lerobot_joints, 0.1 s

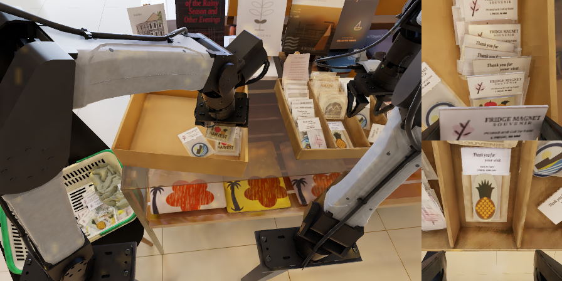R joints -34 105 87 -75 3 -33, 267 -419 126, -7 0 -100, -1 -100 0, 66. L joints -52 104 78 -43 -7 -38, 276 -81 106, 32 -19 -93, -22 -97 12, 66. Camera -94 8 572, 56 -9 -82, -10 -99 4
{"right_j1.pos": -34.0, "right_j2.pos": 105.0, "right_j3.pos": 87.1, "right_j4.pos": -75.2, "right_j5.pos": 2.5, "right_j6.pos": -33.1, "right_grip.pos": 67, "left_j1.pos": -51.7, "left_j2.pos": 104.3, "left_j3.pos": 78.0, "left_j4.pos": -43.2, "left_j5.pos": -7.2, "left_j6.pos": -38.3, "left_grip.pos": 67}

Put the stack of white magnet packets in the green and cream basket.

{"right_j1.pos": -34.0, "right_j2.pos": 103.8, "right_j3.pos": 88.4, "right_j4.pos": -78.5, "right_j5.pos": 2.4, "right_j6.pos": -33.1, "right_grip.pos": 67, "left_j1.pos": -50.4, "left_j2.pos": 104.7, "left_j3.pos": 83.4, "left_j4.pos": -55.3, "left_j5.pos": -4.7, "left_j6.pos": -38.7, "left_grip.pos": 62}
